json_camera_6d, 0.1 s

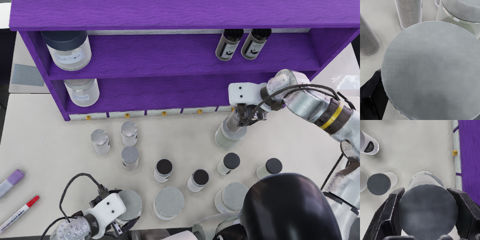R 149 -10 768, -44 36 82, -4 -92 39, 42. L -127 212 759, 58 -15 80, 57 77 -27, 70. Camera 859, 13 -40 -91
{"right": {"position": [0.149, -0.010, 0.768], "rotation": [-0.896, -0.143, -0.421, -0.036, -0.921, 0.389], "gripper": 0.042}, "left": {"position": [-0.127, 0.212, 0.759], "rotation": [0.579, -0.614, -0.535, 0.572, 0.775, -0.269], "gripper": 0.070}}

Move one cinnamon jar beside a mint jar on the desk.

{"right": {"position": [0.174, -0.010, 0.777], "rotation": [-0.898, -0.247, -0.363, 0.080, -0.905, 0.418], "gripper": 0.000}, "left": {"position": [-0.129, 0.204, 0.754], "rotation": [0.571, -0.612, -0.548, 0.585, 0.771, -0.251], "gripper": 0.028}}
